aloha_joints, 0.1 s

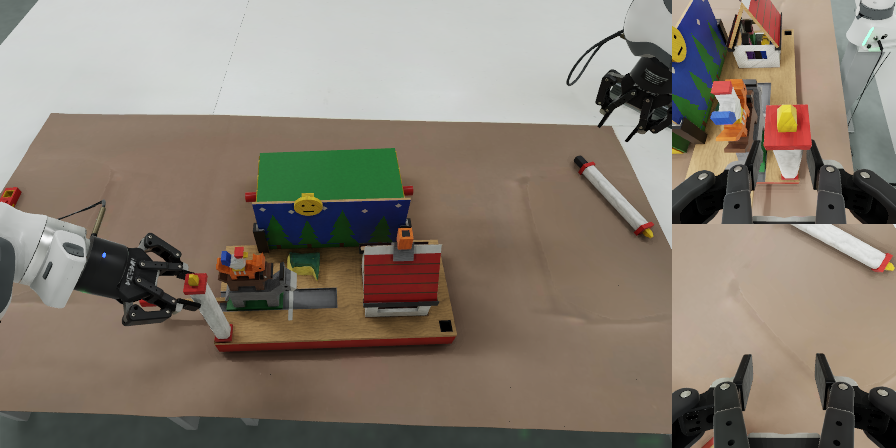R joints -3 11 -10 -91 3 106 31, 631 -517 265, 7 -1 -100, -67 -74 -3, 51. L joints -18 -56 8 -168 -45 119 98, 286 221 219, 9 -73 -68, -100 -8 -4, 44. Camera -2 -10 827, 57 2 -82, 4 -100 0
[-0.318, -0.981, 0.145, -2.930, -0.788, 2.076, 1.715, 0.50, -0.051, 0.185, -0.166, -1.593, 0.047, 1.850, 0.542, 0.58]

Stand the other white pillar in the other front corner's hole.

[-0.258, -1.032, 0.210, -2.893, -0.710, 1.955, 1.690, 0.50, -0.092, 0.065, -0.183, -1.791, 0.054, 2.043, 0.353, 0.58]
